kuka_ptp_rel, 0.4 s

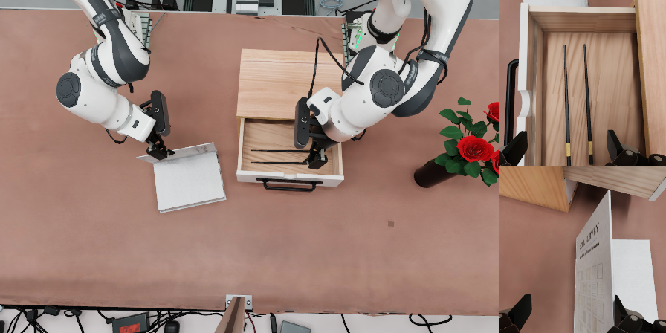R joints -1 12 25 -121 22 134 -95, 508 -225 189, -8 37 -93, 98 22 0, 89. L joints -7 18 -22 -104 -9 124 70, 549 185 244, -6 -24 -97, -100 6 5, 89. Camera 880 23 1045, -32 0 -95, -1 100 1

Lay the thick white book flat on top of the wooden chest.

R: PTP_REL {A1 0.00, A2 -0.09, A3 -0.06, A4 -0.15, A5 -0.13, A6 -0.04, A7 0.12}
L: PTP_REL {A1 0.05, A2 0.02, A3 -0.10, A4 0.17, A5 -0.14, A6 -0.29, A7 0.10}
L: GRIP(88.8)
